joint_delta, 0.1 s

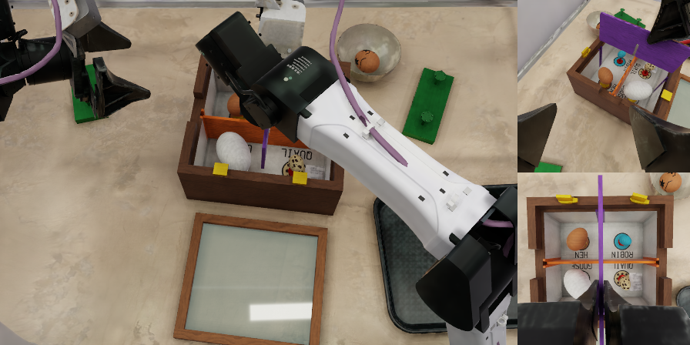R joints 45 118 117 -57 32 43, 401 -17 200, 68 -8 -73, -13 -99 -2, 5. L joints 3 101 83 -22 65 38, 441 186 235, 38 -88 -28, -92 -40 0, 90. Camera 0 2 855, 40 0 -92, -1 -100 0

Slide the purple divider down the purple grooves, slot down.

R500520507493501501495 L500500500500500500499
